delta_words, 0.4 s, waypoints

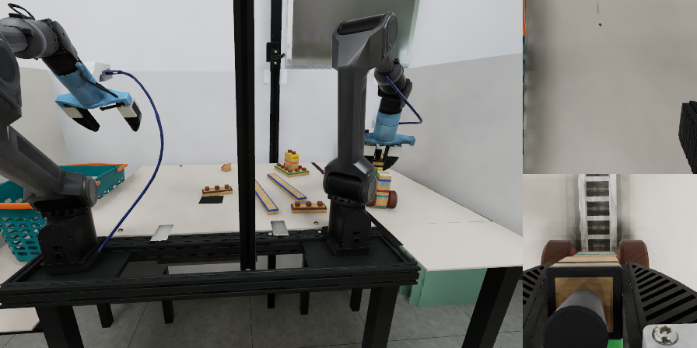R 363 220 771, 8 94 34, 98 -1 -21, 31. L -389 87 684, 3 74 67, 100 -3 -2, 95. Camera 318, 0 31 95, 100 0 0

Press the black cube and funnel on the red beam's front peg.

R right 1 up 8 away 5 cw 1 close 31 L tipaway 0 open 1
